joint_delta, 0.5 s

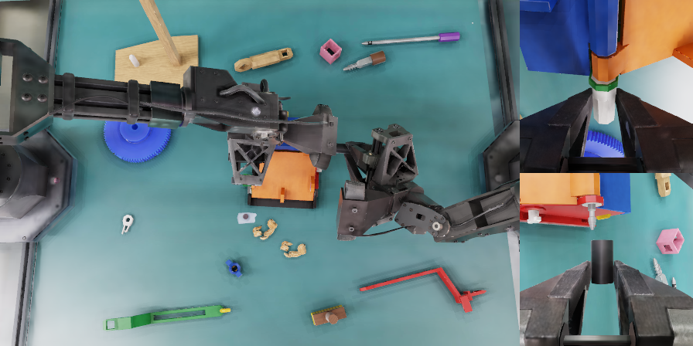R joints 23 6 48 -73 52 69, 39 -122 86, 64 48 -60, 71 -7 70, 15. L joints 4 27 2 10 75 5, 61 56 68, 12 23 -97, -99 6 -11, 13. Camera -156 -7 792, 22 4 -97, 0 -100 -5

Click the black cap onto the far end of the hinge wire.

R499514512489496511485 L500500500500500500487
